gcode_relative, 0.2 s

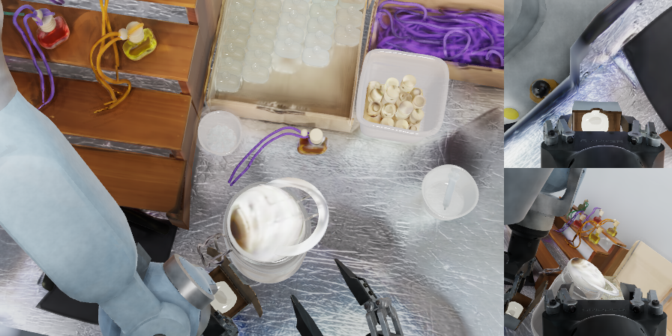R 231 -39 197, 73 66 -21, 64 -54 54, 68. L 200 83 17, 15 -13 -98, 63 78 0, 68. Camera 128 14 1008, 26 5 -96, 20 -98 0

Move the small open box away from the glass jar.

T1 G91 G1 X0.0 Y0.0 Z0.0 A0.0 B0.0 C0.0 S67.7
T2 G91 G1 X-12.0 Y9.5 Z1.2 A0.0 B-0.1 C0.0 S64.8
